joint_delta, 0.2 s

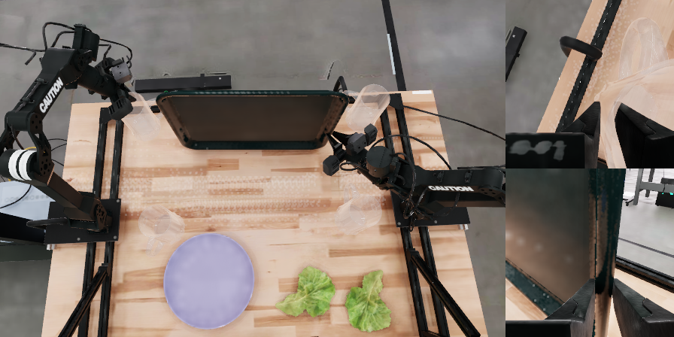R joints -25 63 9 36 27 9, 202 -223 130, 78 56 -29, 58 -81 1, 12. L joints 82 99 80 -60 22 58, 342 349 150, 13 -38 -92, -93 -37 2, 10. Camera -163 6 1003, 30 0 -95, -5 -100 -1

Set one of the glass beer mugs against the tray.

R500500500500500500488 L418538581469495477490
